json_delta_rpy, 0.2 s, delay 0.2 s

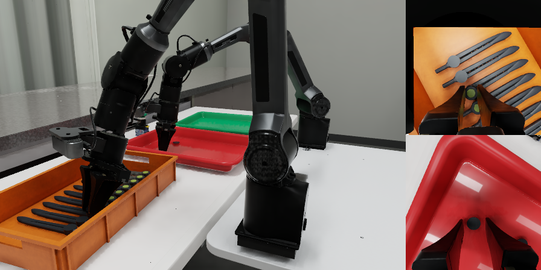R 365 -4 24, 13 9 -99, 50 -87 -1, 31. L 294 354 28, 15 34 -93, 91 -41 -1, 20. Camera -89 745 293, 39 -88 -27, -91 -41 0

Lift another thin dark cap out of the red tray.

{"right": {"position": {"x": 0.0, "y": 0.3, "z": 0.3}, "grip": 0.29}, "left": {"position": {"x": -0.2, "y": -0.3, "z": -0.3}, "grip": 0.16}}
